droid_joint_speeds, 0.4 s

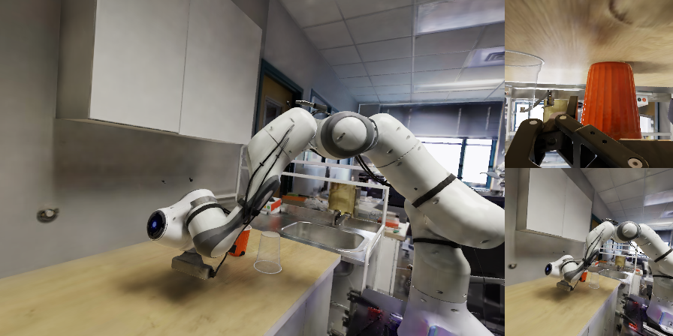R joints 29 46 0 -90 -57 93 140, 613 87 61, 10 -90 -42, 99 11 0, 88. Camera 85 759 389, 54 -84 -5, -83 -55 9

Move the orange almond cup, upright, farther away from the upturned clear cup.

[0.00, 0.00, 0.00, 0.01, 0.00, 0.00, 0.00, 0.00]
